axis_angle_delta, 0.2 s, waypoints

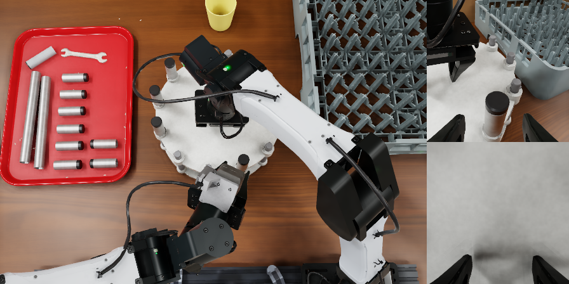R 330 22 119, 10 9 -99, 1 -100 -9, 47. L 196 -7 185, 83 -45 -33, -46 -89 8, 44. Camera 27 36 915, 30 -1 -95, -1 -100 0

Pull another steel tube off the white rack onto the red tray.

right position: -0.7 -1.0 -2.7; rotation: -0.61 0.79 -0.01 4.4; gripper: 4.8
left position: 0.8 -0.7 -1.1; rotation: 0.77 -0.44 -0.46 6.4; gripper: 4.5
